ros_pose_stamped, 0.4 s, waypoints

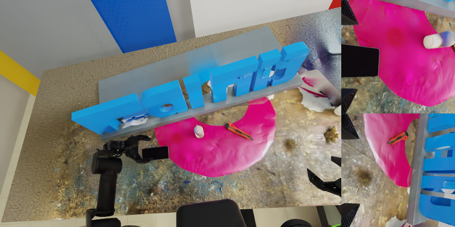R 265 -449 165, 76 29 -58, 37 -93 1, 103. L 415 289 72, 7 -62 -79, -100 -7 -2, 103. Camera 146 -40 1091, 42 19 -89, -5 -97 -23
right_pose: {position: {x: 0.2648, y: -0.4493, z: 0.1646}, orientation: {x: -0.874, y: -0.169, z: -0.449, w: 0.080}}
right_gripper: {position: 0.1030}
left_pose: {position: {x: 0.4148, y: 0.2892, z: 0.0719}, orientation: {x: 0.690, y: -0.646, z: 0.248, w: 0.214}}
left_gripper: {position: 0.1030}

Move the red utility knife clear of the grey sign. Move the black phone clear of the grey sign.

left_pose: {position: {x: 0.4083, y: 0.2932, z: 0.0503}, orientation: {x: 0.676, y: -0.673, z: 0.212, w: 0.212}}
